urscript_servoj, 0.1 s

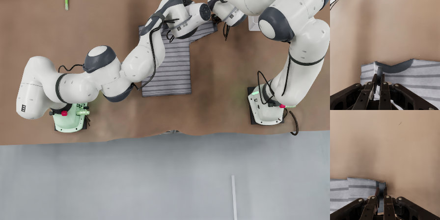R joints 53 23 -20 -139 75 167 -43, 449 -298 24, 17 23 -96, 13 -97 -21, 11. L joints -101 67 56 -77 -18 108 -48, 413 -9 98, 36 45 -82, 2 -88 -48, 11. Camera -287 13 1303, 18 0 -98, -4 -100 -1
servoj([0.9321, 0.3951, -0.3524, -2.4282, 1.3075, 2.9092, -0.7548]) # right
rq_move(222) # right
servoj([-1.7691, 1.1625, 0.9751, -1.3492, -0.3167, 1.8888, -0.8422]) # left
rq_move(222) # left

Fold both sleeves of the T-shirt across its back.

rq_move(255) # right
servoj([-1.7402, 1.2130, 0.9561, -1.2836, -0.3096, 1.8729, -0.8559]) # left
rq_move(255) # left
